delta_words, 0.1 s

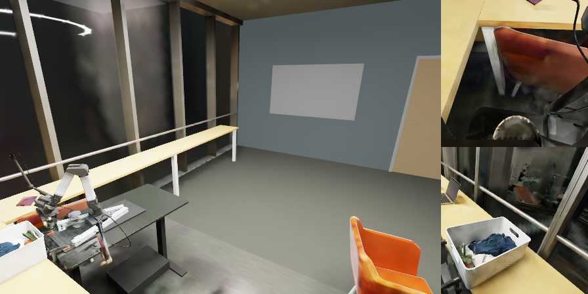R -1268 1010 1454, -69 61 39, 49 -1 87, 54. Camera 1090, 0 30 95, 100 0 0

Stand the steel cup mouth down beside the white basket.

R right 4 up 24 near 4 tipaway 0 close 14
